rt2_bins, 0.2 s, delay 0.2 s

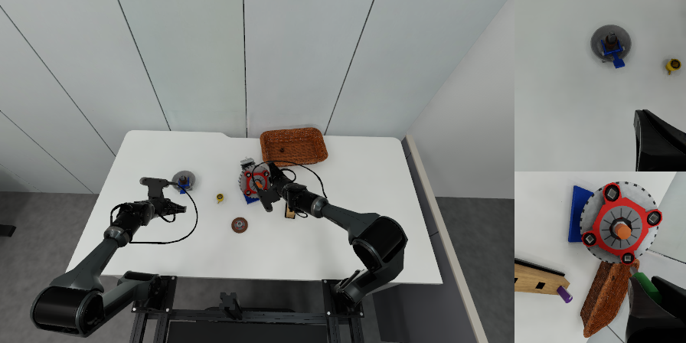R 365 -79 183, 66 25 -71, 55 47 68, 18. L 260 287 173, 50 -4 -86, -8 -100 -1, 0. Camera -117 -13 1014, 52 -1 -85, 2 -100 2

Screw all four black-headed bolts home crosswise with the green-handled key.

0 129 129 126 128 128 128 255 128 128 128 128 128 128 255
